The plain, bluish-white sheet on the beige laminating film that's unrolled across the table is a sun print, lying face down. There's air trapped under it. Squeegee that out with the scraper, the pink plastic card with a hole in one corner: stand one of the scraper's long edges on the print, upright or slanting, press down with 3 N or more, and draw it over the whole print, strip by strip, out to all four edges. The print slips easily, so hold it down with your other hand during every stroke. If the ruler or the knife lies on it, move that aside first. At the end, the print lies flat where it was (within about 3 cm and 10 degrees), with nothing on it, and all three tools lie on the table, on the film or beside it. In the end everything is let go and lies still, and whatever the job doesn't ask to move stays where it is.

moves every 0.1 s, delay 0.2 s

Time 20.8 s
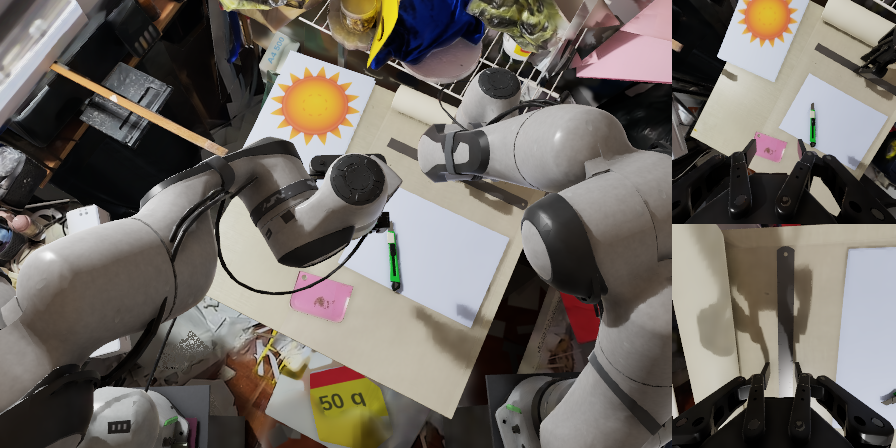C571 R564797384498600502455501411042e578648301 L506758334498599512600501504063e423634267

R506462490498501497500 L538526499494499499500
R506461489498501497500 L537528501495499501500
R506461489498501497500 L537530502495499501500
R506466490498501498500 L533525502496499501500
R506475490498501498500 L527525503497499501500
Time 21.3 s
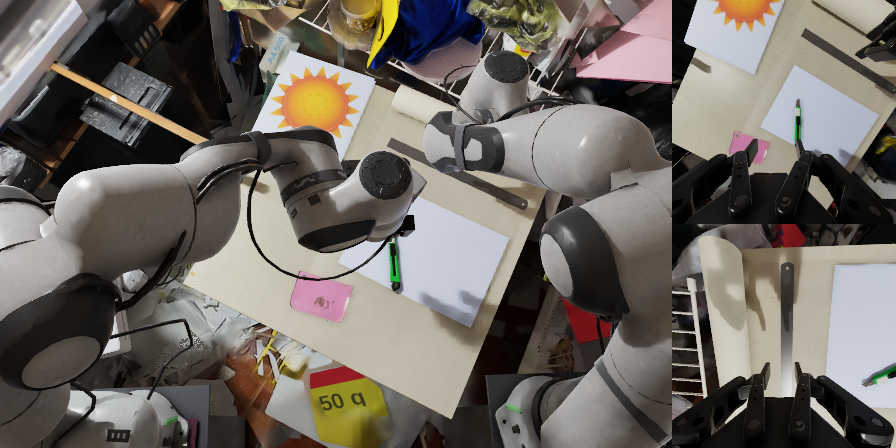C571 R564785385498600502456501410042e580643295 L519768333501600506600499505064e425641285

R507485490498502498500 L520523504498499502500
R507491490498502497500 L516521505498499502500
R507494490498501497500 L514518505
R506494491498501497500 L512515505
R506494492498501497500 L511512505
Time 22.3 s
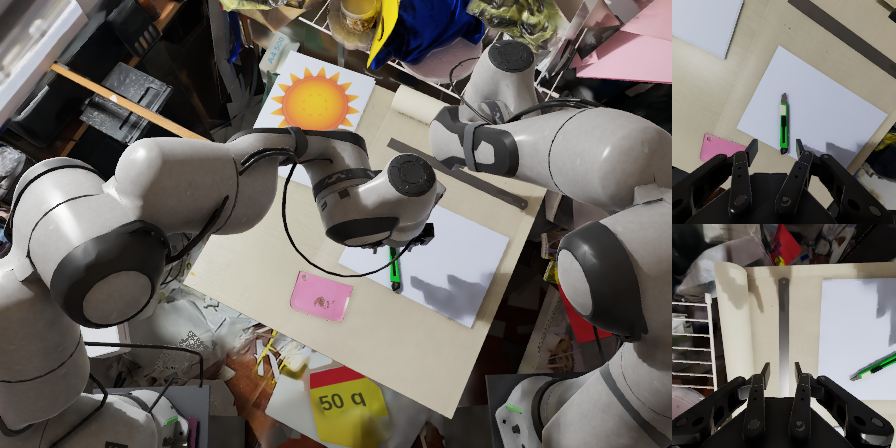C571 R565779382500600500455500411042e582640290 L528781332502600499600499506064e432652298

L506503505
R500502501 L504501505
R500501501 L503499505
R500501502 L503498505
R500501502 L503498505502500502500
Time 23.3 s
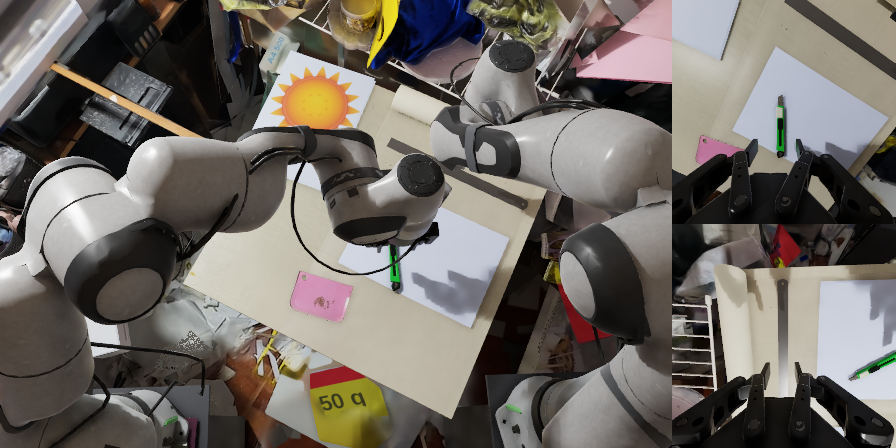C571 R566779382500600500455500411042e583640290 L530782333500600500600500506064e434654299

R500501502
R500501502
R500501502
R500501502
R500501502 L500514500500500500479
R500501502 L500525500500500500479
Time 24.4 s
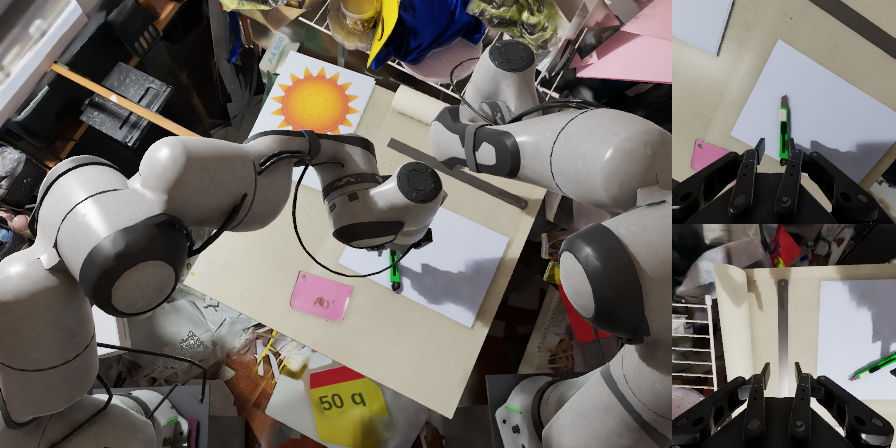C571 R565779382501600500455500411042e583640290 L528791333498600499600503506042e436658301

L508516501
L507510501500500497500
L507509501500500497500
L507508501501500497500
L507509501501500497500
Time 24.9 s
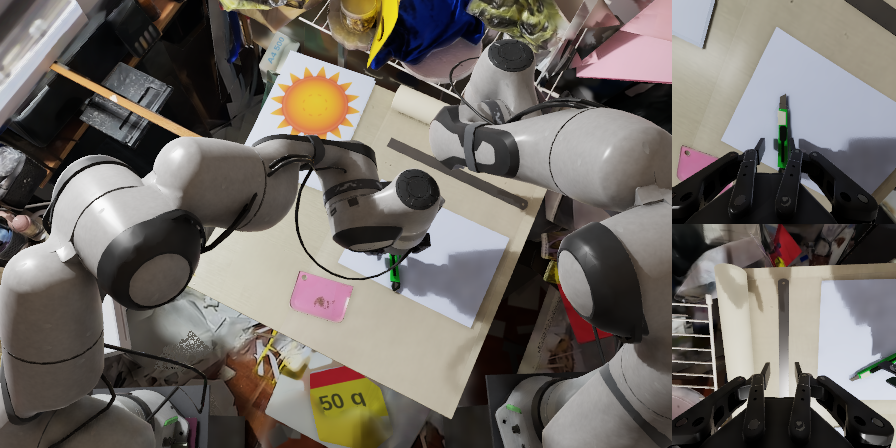C571 R565779382501600500455500411042e582640290 L528797333497600499600503506042e438661303

L507510500501500497500
L507508500501500497500
L507506500500500497500
L507504501500500497500
L507502501501500497500
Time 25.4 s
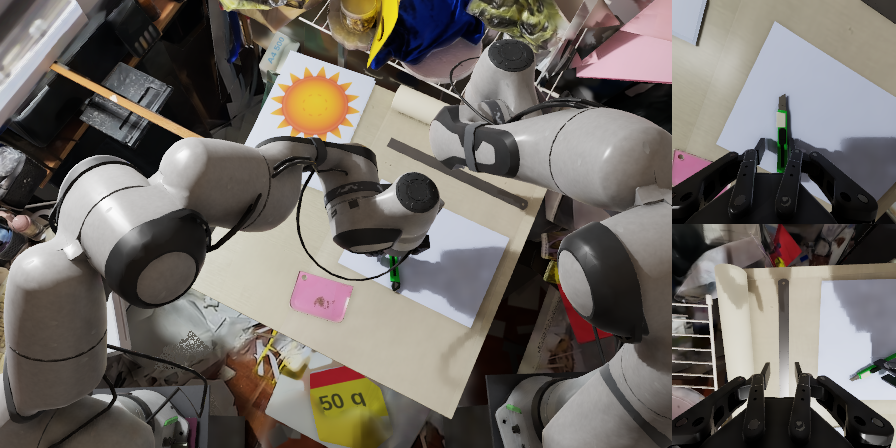C571 R566779382501600500454500411042e582640290 L528800333497600499600503505042e439663304

L506501501501500497500
L506501500501500497500
L506500500501500497500
L504501500
L502501499
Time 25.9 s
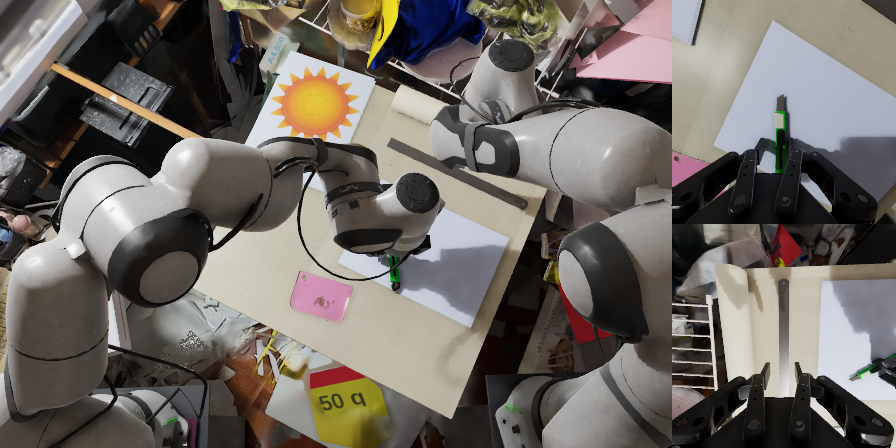C571 R566779382501600500455500411042e582640290 L529800333498600499600502505042e440663304

hold
hold
L498500499
L498500499
L498499499
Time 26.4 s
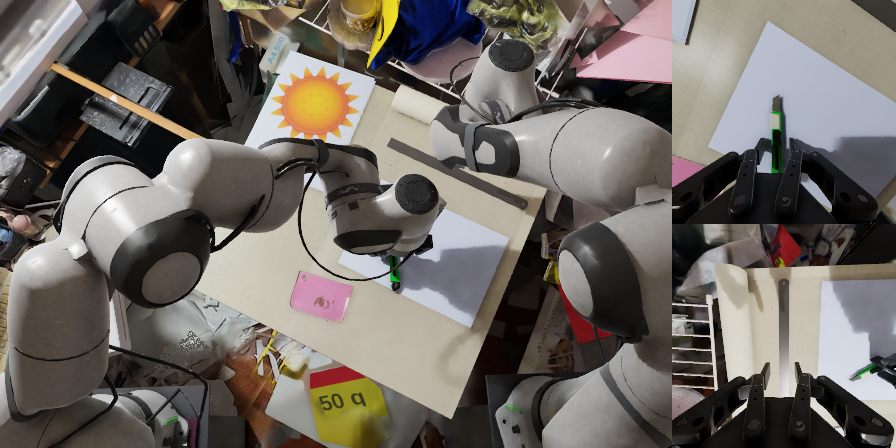C571 R566779382501600500455500411042e582640290 L530801333500600500600500505042e440663304

L498499499
L498499500
L499498500
L499498500
L499498501
L499498500500500500492
L499497500500500500492
L499497500500500500461
L499497500500500500467
L498497500500500500470
L498498500500500500481
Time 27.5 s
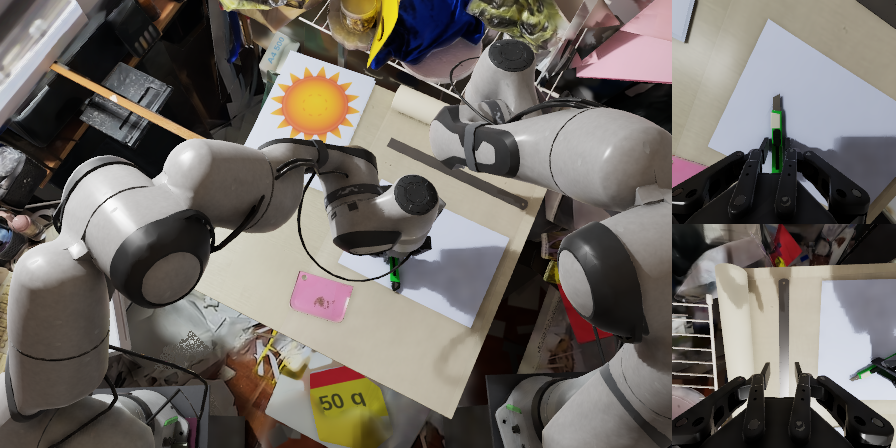C571 R566779382501600500455500411042e583640290 L530800333500600500600500505019e440663304

L498499500499500500482
L499499500499500500482
L499499500499500500482
hold
hold
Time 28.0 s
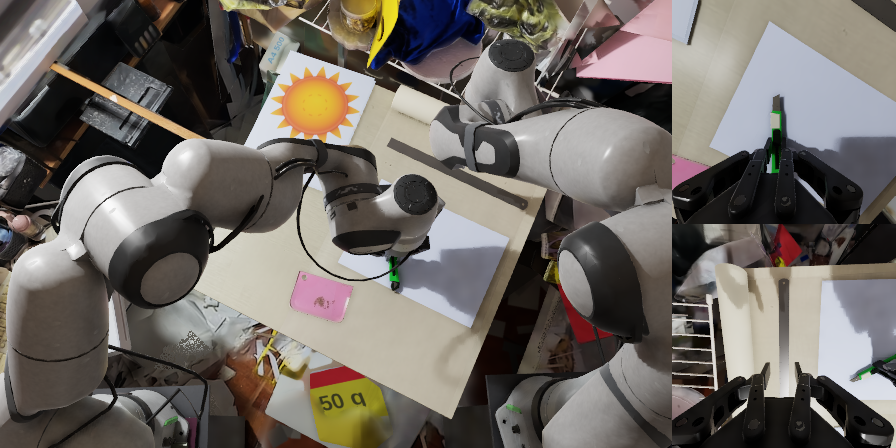C571 R566779382501600500455500411042e583640290 L530800334500600500600500506018e440663304

L501499498
L501499498
L501487498
L500475499
L485471504
L469471508501502501490
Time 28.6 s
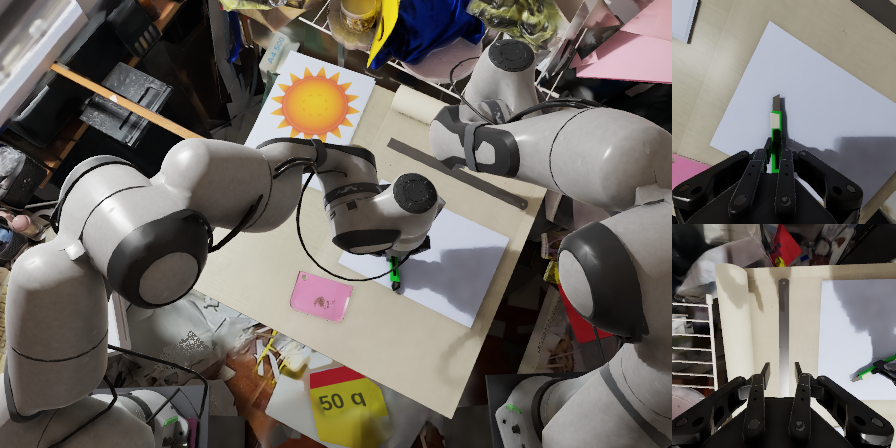C571 R566779382501600500455500411042e583640290 L531798333501600499600499506018e438661303

L457476510501503502490
L450483510500503502490
L448489510500503502490
L450493509500503501490
L452495509501503500490
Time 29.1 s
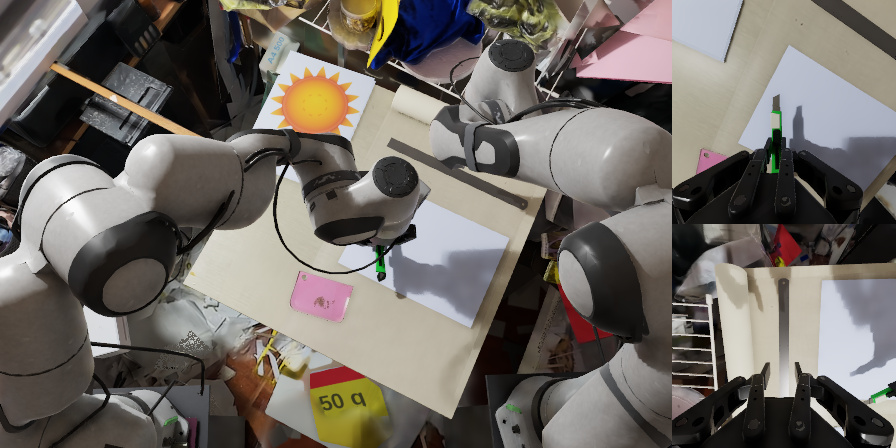C571 R566779382501600500455500411042e583640290 L518790337500600499600500504018e431654300

L453496509501503499490
L454497509501503499490
L455497510501504499490
L455498511501504499490
L457498511501504499490
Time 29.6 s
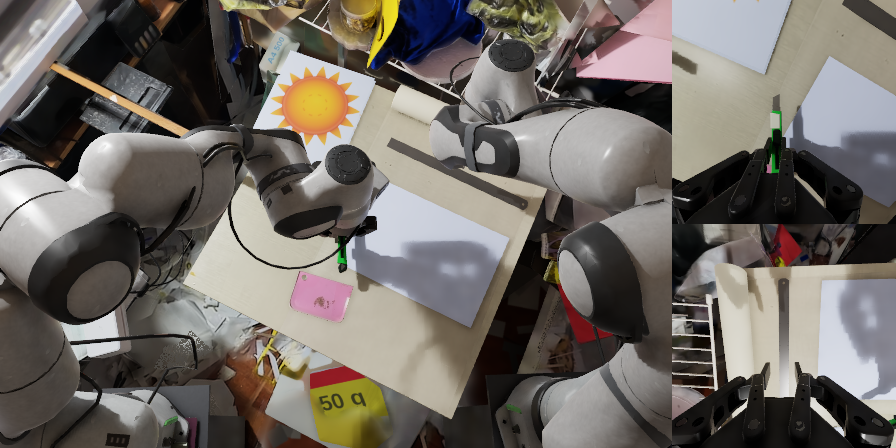C571 R566779382501600500455500411042e583640290 L499790341499600499600501502018e422648296

L457500511501503498490
L458501511501503498490
L461502510501503498490
L472502508501503499490
L478504508501503499490
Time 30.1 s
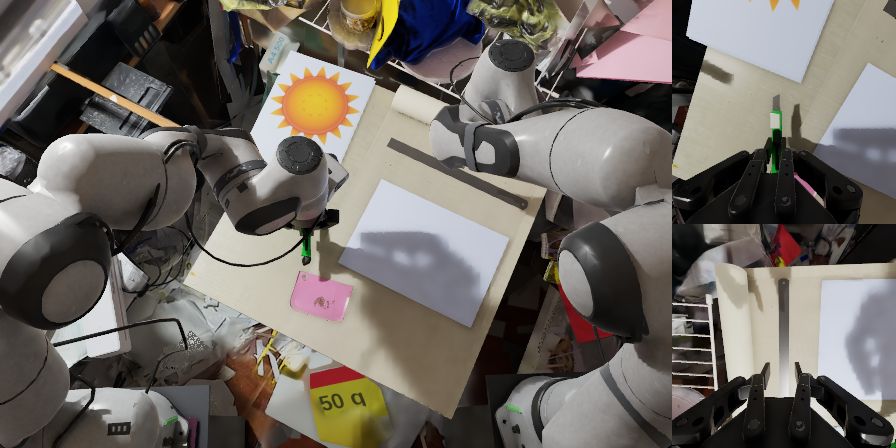C571 R566779382501600500455500411042e583640290 L481791345499600499600501499018e416644294

L484505507501503499490
L487506507502503499490
L489507508502503499490
L491506508502503499490
L492505508502503499490
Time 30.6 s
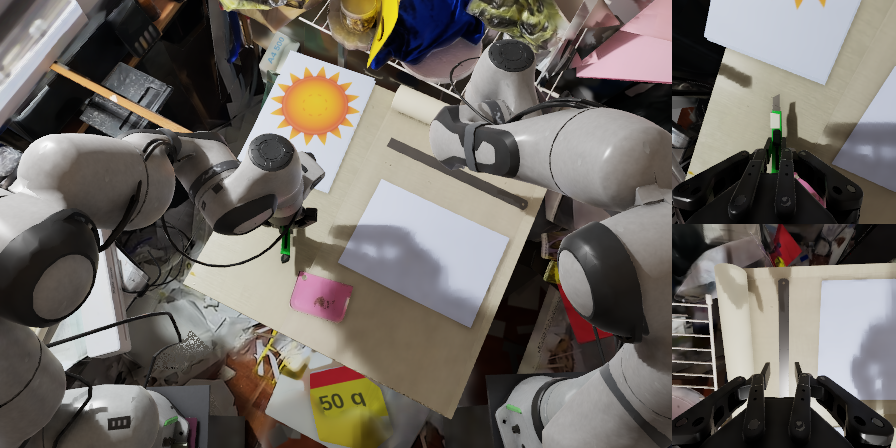C571 R566779382501600500455500411042e583640290 L474793346499600498600501498018e413644293

L494505508502503499490
L494505508502503499490
L494505508502503499490
L496505508502503499490
L498504507502502499490
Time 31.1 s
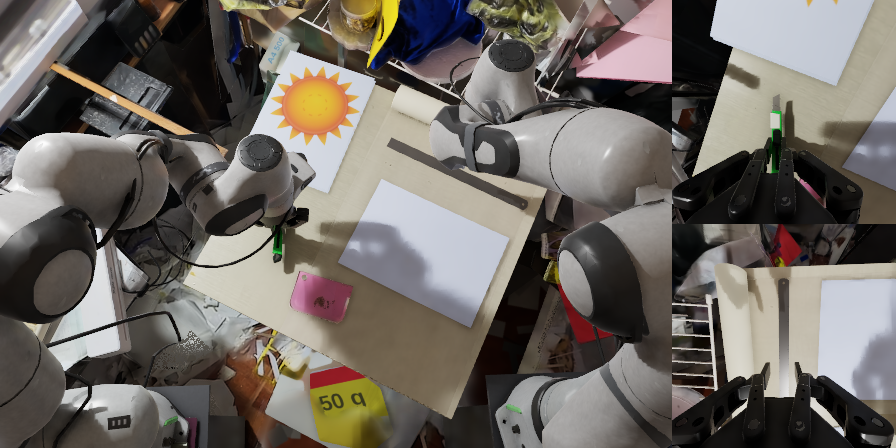C571 R566779382501600500455500411042e583640290 L469795347500600498600500497018e412644293

L501503506
L503502506
L504502506
L504502506
L503502505
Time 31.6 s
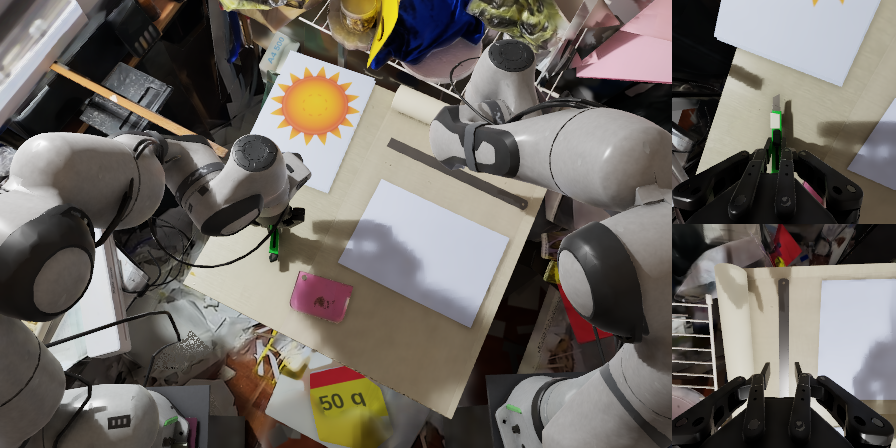C571 R566779382501600500455500411042e583640290 L468796348500600499600500497018e412644293

L503502503
L503503502
L503503501
L503503501
L503502501
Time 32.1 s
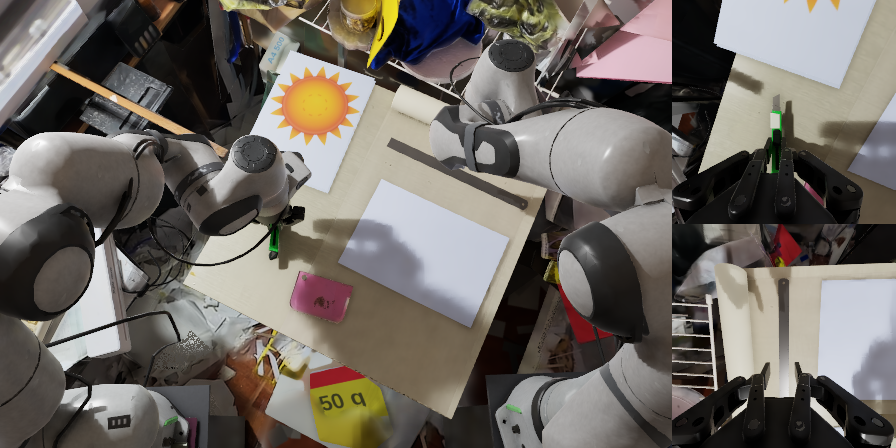C571 R566779382501600500455500411042e583640290 L468796349500600500600500495018e412644294

L503501501
L503500502
L502499501
hold
hold
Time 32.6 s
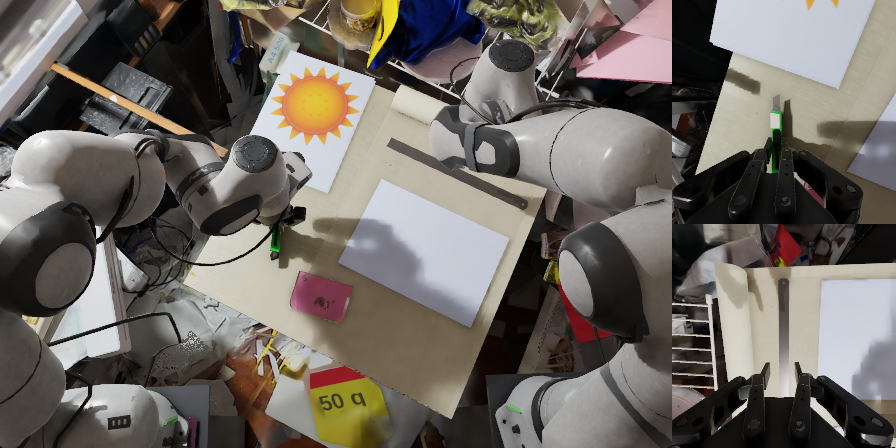C571 R566779382500600500455500411042e583640290 L469796349501600500600499495018e412645295

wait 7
L499504499
L499508499
L499513499
L500516500
L502513501
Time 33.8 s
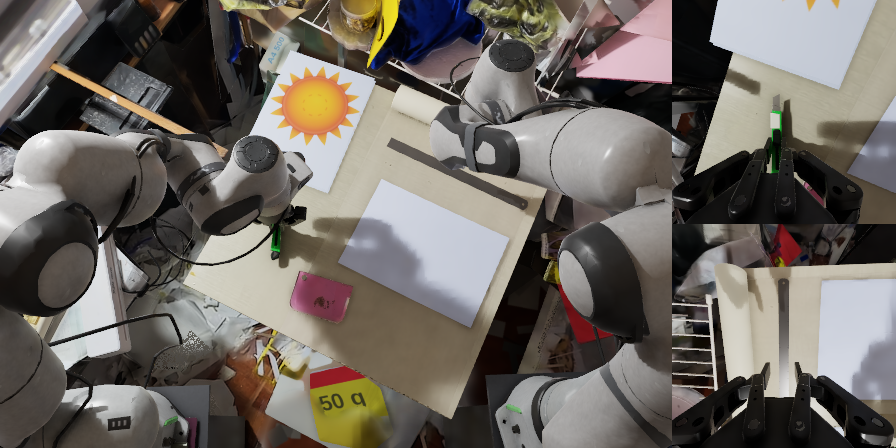C571 R566779382500600500455500411042e583640290 L468797349500600500600500495018e412645295

L504509502
L505505503500501498524
L505503503501501498524
L503502503501500499524
L502501501500500499514
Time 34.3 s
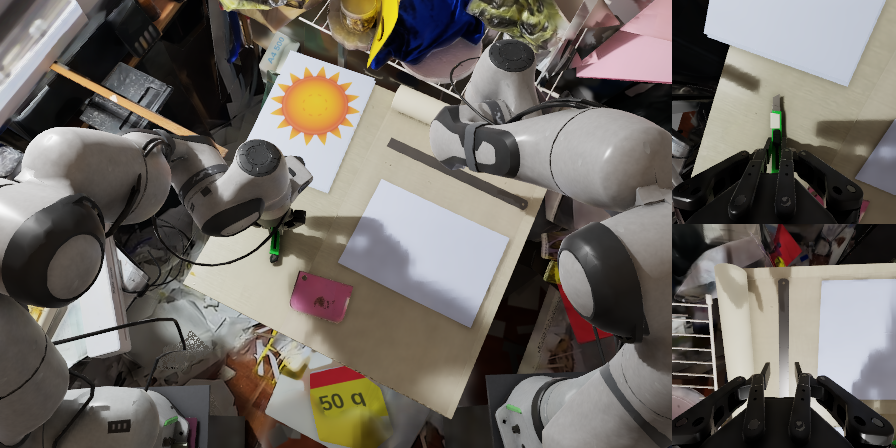C571 R566779382500600500455500411042e583640290 L468800348499600499600501495028e413647297

L501501500500500499505
hold
hold
hold
hold
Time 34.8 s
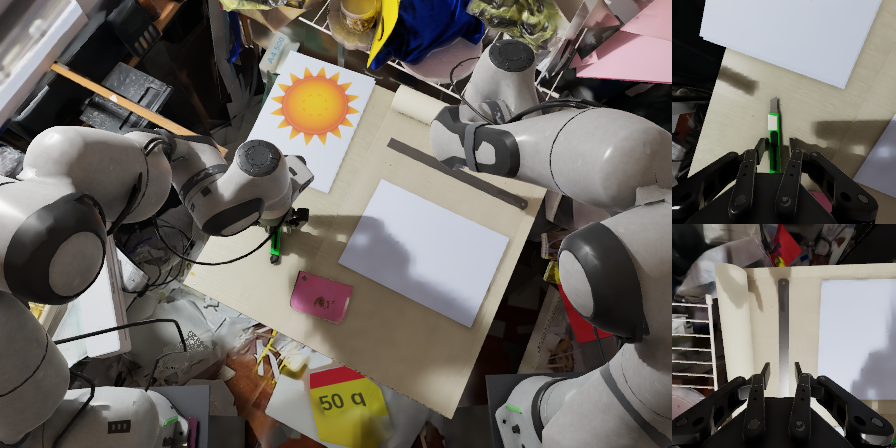C571 R566779382500600500455500411042e583640290 L469801349500600500600500495042e412647297

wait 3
L499485499
L499470499
L497458498500508500500
L491450497500516502500
L481450491500522504500
L474452487500524505500
L467458482500525505500
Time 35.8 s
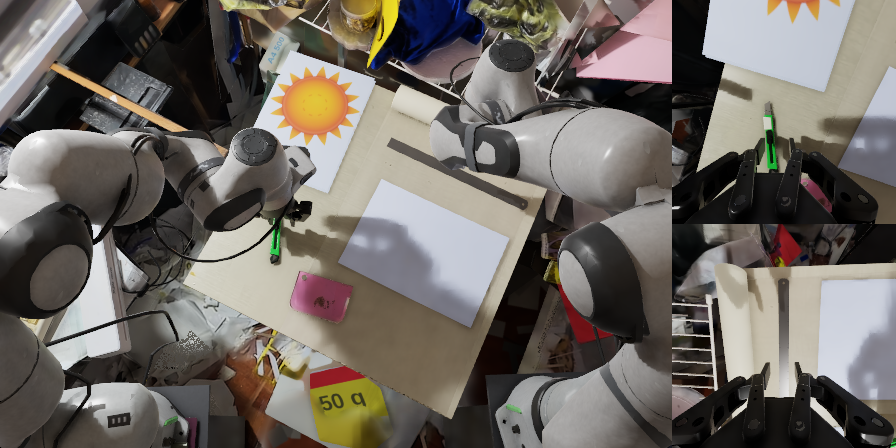C571 R566779382500600500455500411042e583640290 L472790351504600500599496485042e411643291

L462462479500526505500
L456468477500527505500
L453472475500527506500
L460480479500519507500
L471487483500512507500
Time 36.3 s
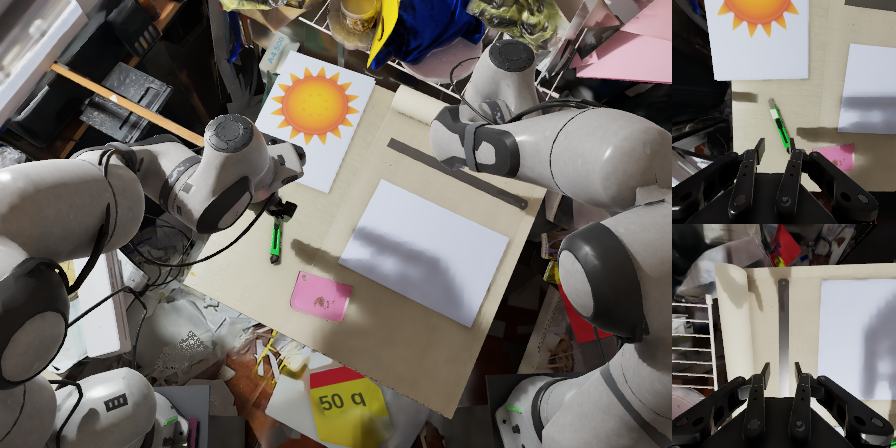C571 R566779382500600500455500411042e583640290 L464777348506600500589494454042e412635275

L481492486500506506500
L488496488499503504500
L491498489498502503500
L492499490498501503500
L493499492498501503500
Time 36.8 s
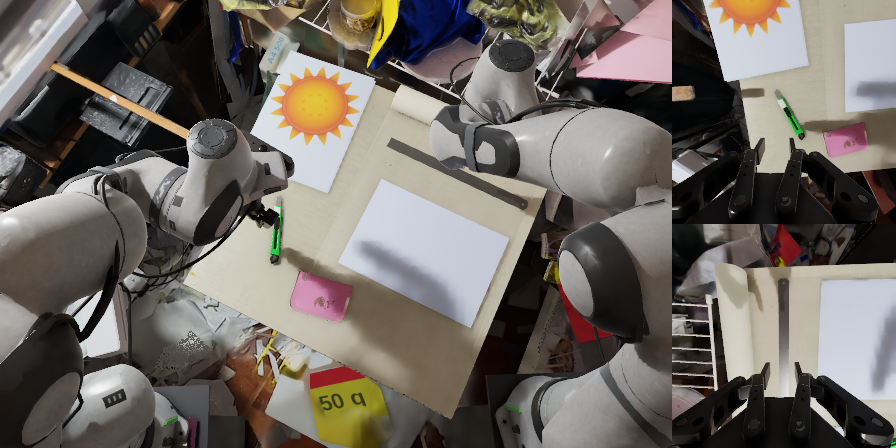C571 R566779382500600500455500411042e583640290 L458775346502600502584499446042e417632265

L495498495
L498498497
hold
hold
hold
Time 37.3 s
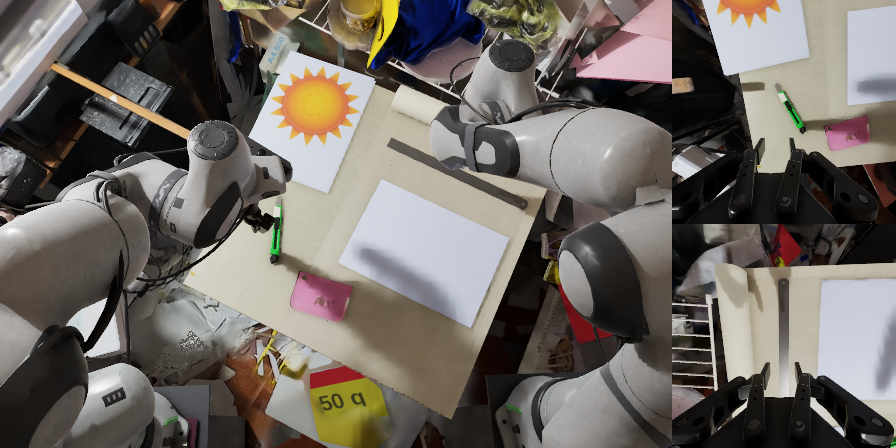C571 R566779382500600500455500411042e583640290 L456774343499600500584500445042e418632263

hold
hold
R496501497499497500500e499500500
R486503489498488498500e496500498
R472507477496476494500e491500495
R458510462494461490500e485500491
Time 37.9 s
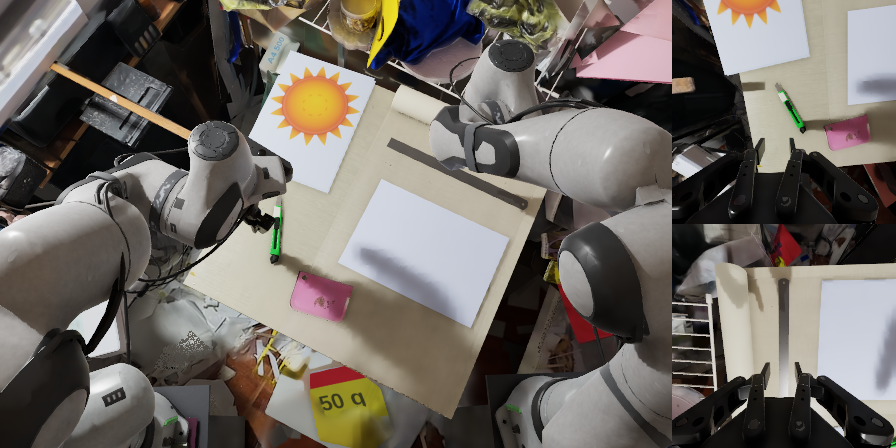C571 R565779382500600500458500409042e581640290 L456774343499600500584501445042e418631262

R447512446492446486500e479499487
R441513434490434483500e475499483
R442512426489423479500e474499479
R446509422489416476500e474498475
R452506423489410473500e475498471
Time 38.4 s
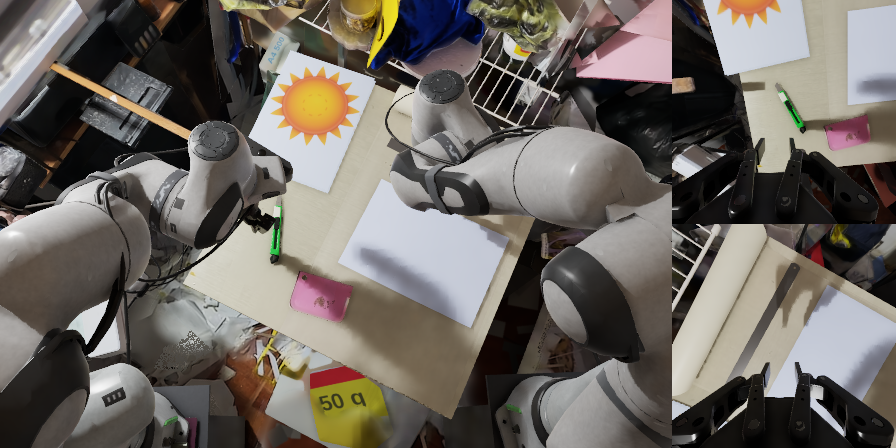C571 R544784363517599498524494403042e575640285 L456774343499600500584501445042e418631262

R458501426489407470500e476498468
R462496431491406468500e479497465
R465491439493407466500e483497464
R466487446496411465500e486497464
R466484453499416465500e490497465
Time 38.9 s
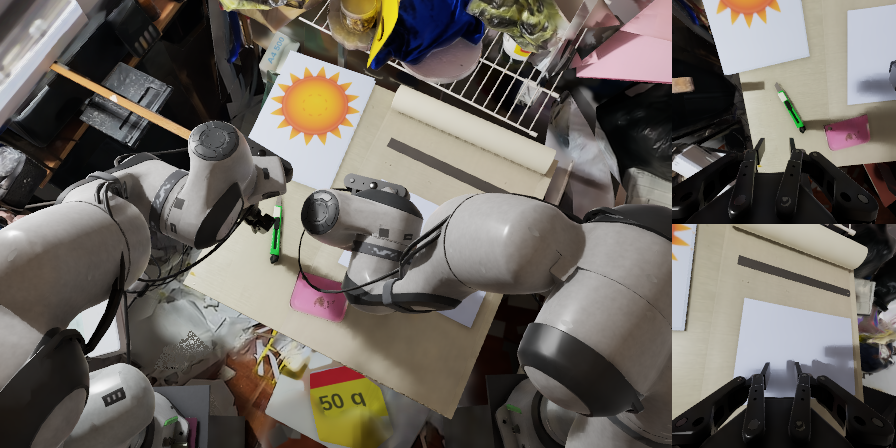C571 R524788333540588523591462486042e565640275 L457774343499600500584500445042e418631262

R465482460502423467500e493497467
R466481466504432469500e496497470
R469481472506443474500e498497475 L500500502
R474482480507456479500e500498480 L500500502
R482484490506470485500e502498486
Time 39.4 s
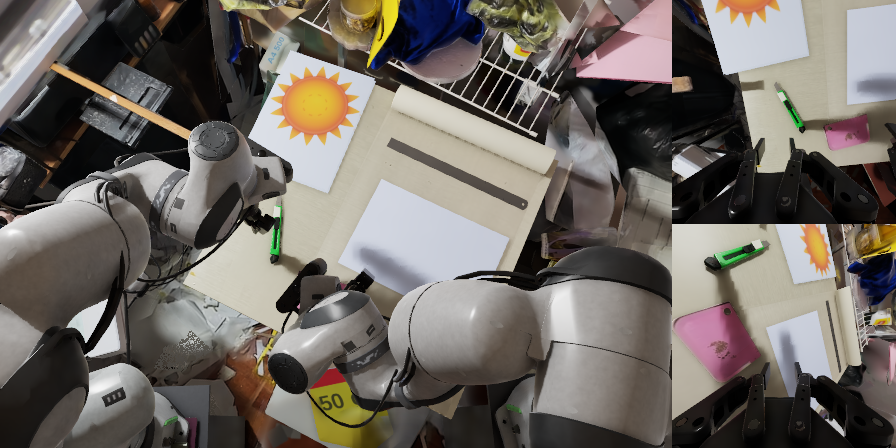C571 R510784313530574561545433559042e561639263 L457774343500600499584500445042e418632262

R490487499505482491500e502498492
R495489505504491495500
R498490508503495497500
R499491508503497498500
R499491508503498499500
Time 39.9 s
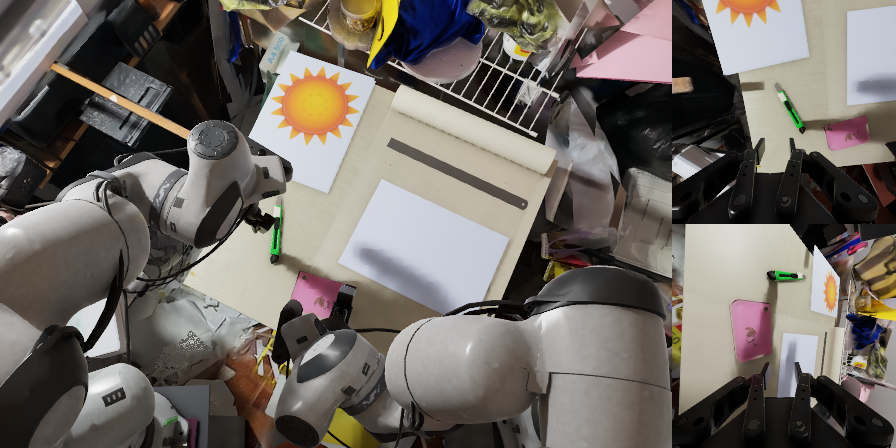C571 R505783309522569569521428566042e561639259 L457774343500600499584500446042e418632263

R499492508504499499500
R500493506503499500500
R499496504
R499498502
hold
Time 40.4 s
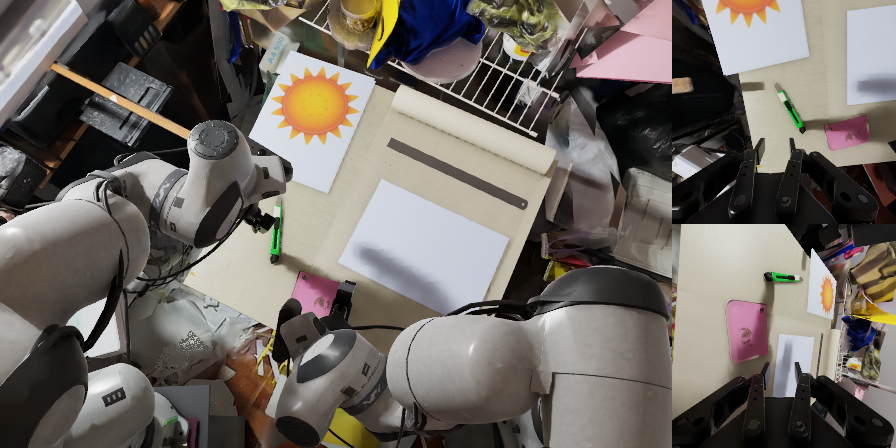C571 R505781310521567571519426565042e561639259 L457774343500600499584500445042e418632263

hold
hold
hold
hold
hold
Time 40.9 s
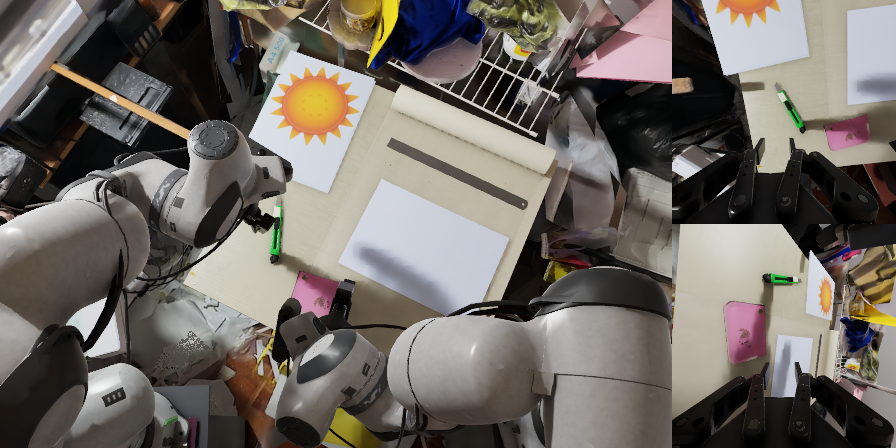C571 R505780311521567571518426564042e561639259 L457774343500600500584500445042e418632263

R495506509501500500465
R489512519501500500465
R484519526501501500460
R478527530501501500470
R475535530500501500479
